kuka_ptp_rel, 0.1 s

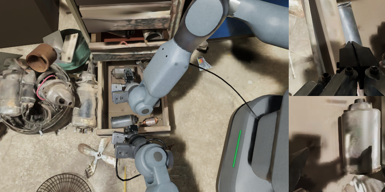R joints -157 -85 72 70 140 -23 59, 588 -152 204, 42 -43 -80, 26 -79 56, 94. L joints 15 -45 43 -104 -124 10 -52, 509 65 274, 45 -30 -84, 15 -90 40, 2. Camera 393 156 1187, 9 -26 -96, -96 -30 -1

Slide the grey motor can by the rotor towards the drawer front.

R: PTP_REL {A1 -1.05, A2 0.85, A3 0.20, A4 -1.18, A5 -1.85, A6 -0.55, A7 -0.95}
R: GRIP(95.0)
L: GRIP(3.0)
